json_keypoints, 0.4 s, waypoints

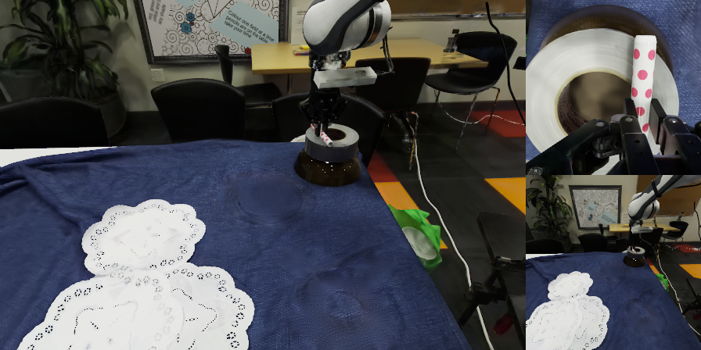R 586 -382 130, -2 2 -100, 85 52 -1, 17. Camera 502 354 479, 27 -78 -56, -95 -32 -2
{"arm": {"points": [589.2, -383.7, 249.5, 570.5, -391.5, 129.8, 601.9, -372.1, 129.4]}}

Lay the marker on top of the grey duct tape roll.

{"arm": {"points": [595.4, -386.1, 247.6, 584.7, -392.0, 127.6, 605.5, -379.5, 127.6]}}
